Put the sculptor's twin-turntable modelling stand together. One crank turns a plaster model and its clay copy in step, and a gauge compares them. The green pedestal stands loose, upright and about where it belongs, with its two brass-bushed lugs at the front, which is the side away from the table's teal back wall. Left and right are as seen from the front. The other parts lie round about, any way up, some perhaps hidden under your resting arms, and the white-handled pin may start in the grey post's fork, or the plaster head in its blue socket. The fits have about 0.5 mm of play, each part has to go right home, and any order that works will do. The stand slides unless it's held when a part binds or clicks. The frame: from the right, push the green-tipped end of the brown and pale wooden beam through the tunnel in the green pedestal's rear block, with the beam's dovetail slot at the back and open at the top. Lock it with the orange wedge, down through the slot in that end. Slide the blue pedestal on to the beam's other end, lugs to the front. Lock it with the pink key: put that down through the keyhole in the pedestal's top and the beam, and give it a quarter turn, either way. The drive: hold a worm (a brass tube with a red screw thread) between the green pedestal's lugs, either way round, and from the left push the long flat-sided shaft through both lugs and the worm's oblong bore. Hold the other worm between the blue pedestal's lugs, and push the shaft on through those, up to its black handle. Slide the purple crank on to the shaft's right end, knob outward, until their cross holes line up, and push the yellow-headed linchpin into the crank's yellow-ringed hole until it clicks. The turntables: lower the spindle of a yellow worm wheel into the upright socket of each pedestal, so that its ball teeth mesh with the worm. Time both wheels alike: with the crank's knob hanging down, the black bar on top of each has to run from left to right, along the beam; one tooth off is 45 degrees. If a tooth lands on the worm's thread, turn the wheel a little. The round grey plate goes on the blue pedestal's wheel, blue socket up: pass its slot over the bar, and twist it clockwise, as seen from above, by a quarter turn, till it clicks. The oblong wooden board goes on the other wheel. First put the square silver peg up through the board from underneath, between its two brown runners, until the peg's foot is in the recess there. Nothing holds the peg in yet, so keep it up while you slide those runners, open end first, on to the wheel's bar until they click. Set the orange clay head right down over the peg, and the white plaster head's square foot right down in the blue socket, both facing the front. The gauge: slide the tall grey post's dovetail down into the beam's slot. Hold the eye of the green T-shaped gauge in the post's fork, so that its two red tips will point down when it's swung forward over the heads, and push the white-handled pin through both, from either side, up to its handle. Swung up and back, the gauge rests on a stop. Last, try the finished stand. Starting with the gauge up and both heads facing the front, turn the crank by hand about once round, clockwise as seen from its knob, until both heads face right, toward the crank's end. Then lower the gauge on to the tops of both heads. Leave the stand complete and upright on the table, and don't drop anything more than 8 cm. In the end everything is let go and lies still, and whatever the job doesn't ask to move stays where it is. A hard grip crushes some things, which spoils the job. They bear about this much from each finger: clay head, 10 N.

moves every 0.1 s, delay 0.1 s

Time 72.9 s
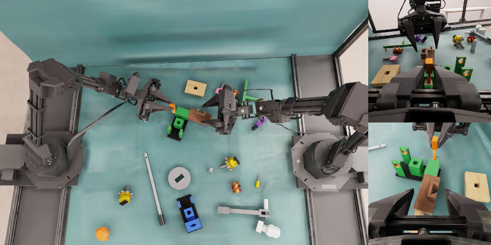C574 R509745328416553508510501599054 L486740334595502469469503405011

L495530499498499509490
L495530498498499509490
L495530498498499509490
L494530499498499509490
L494530498498499509490
L494530498498499509490
L494530498498499509490
L494530498497499509490
L494530498497499509490
L494530498497499509490
L494530498497499509490
L494530498497499509490
L494530498497499509490
L494530498497499509490
L494530498497499509490
L500500500500500500490
hold
L499498500
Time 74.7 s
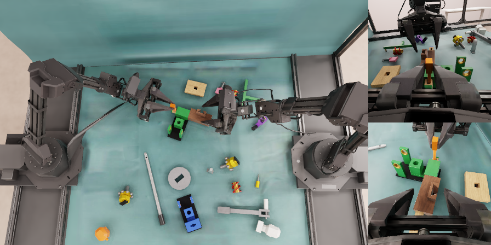C574 R509745328416553508510501599054 L486740334595501469469504405011

hold
L500504500499501502490
L500509501499503502490
L501513501498504502490
L501516502497504503490
L499521503497503504490
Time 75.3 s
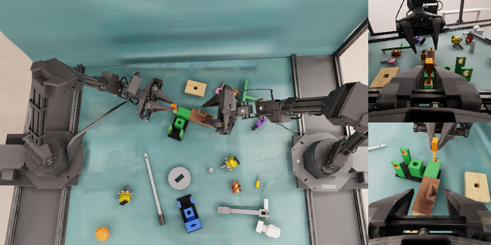C574 R509745328416553508510501599054 L487740334594500466466504406011

L499523503497503505490
L498523502497502506490
L496526501498500507490
L495529501498499508490
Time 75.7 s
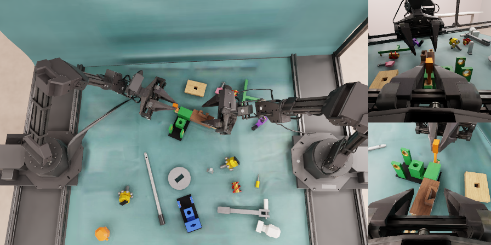C574 R509745328416553508510501599054 L488740335592497462462504408011

L495531500497499509490
L495534500498499510490
L494536500498499510490
L494538499498499511490
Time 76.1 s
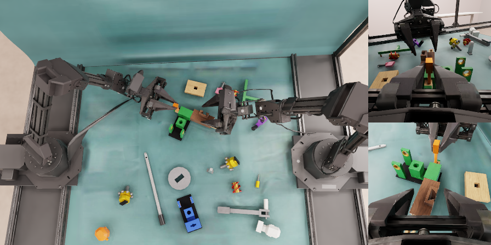C574 R509745328416553508510501599054 L489740335592497462462504408011

L494538499498499511490
L494538499498499511490
L494537499498499511490
L493537499497499511490
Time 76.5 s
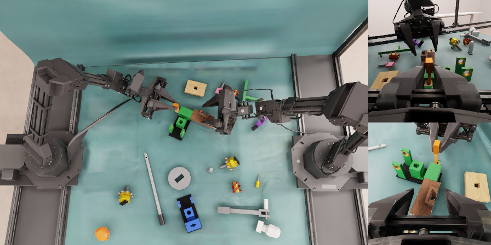C574 R509745328416553508510501599054 L489741335592497461462505408011

L493538499497499511490
L493537499498499511490
L493537499497498511490
L493537499497498511490
L493537499497499511490
L492537498497499511490
L493538499497499511490
L493538499497499511490
L492538498497499511490
L493537499497498511490
L500500500500500500490
hold
L499499501
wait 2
L499496501
L498490501
